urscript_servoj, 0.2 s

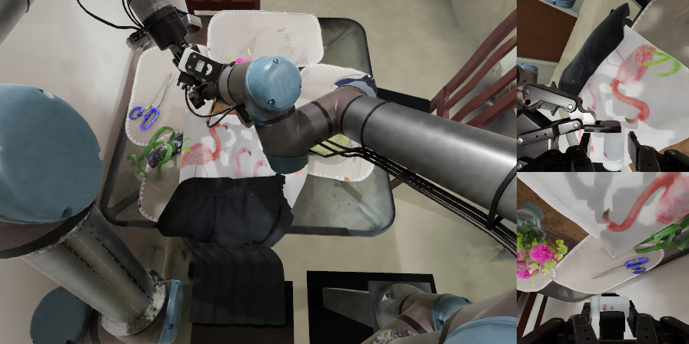R joints 121 -75 109 -172 -80 -8, 504 148 265, 54 54 -64, -71 71 -1, 44. L joints -86 -112 -76 -119 63 59, 501 146 261, -50 -50 -71, 50 50 -71, 46. Camera 74 5 760, 39 1 -92, 3 -100 0
servoj([2.1182, -1.3125, 1.8957, -3.0034, -1.3882, -0.1462]) # right
rq_move(128) # right
servoj([-1.5061, -1.9524, -1.3250, -2.0786, 1.0967, 1.0294]) # left
rq_move(121) # left

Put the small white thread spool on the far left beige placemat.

rq_move(245) # right
servoj([-1.5060, -1.9540, -1.3265, -2.0767, 1.0971, 1.0291]) # left
rq_move(238) # left
